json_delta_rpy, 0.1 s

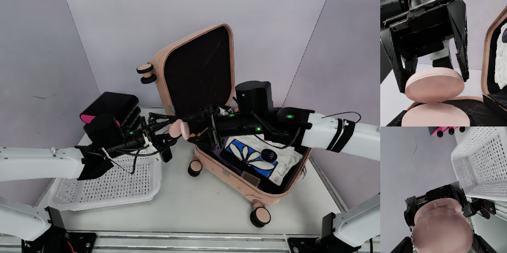R 203 16 330, 20 92 -33, -29 -27 -92, 57. L 225 56 319, 34 -93 14, 2 -14 -99, 57. Camera -174 15 670, 75 0 -66, 1 -100 2

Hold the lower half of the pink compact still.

{"right": {"position": {"x": 0.3, "y": -2.3, "z": 1.3}, "rotation": {"roll": -0.2, "pitch": 2.0, "yaw": 2.3}, "grip": 0.55}, "left": {"position": {"x": 0.6, "y": -0.1, "z": 0.8}, "rotation": {"roll": 0.4, "pitch": -0.2, "yaw": -3.0}, "grip": 0.56}}
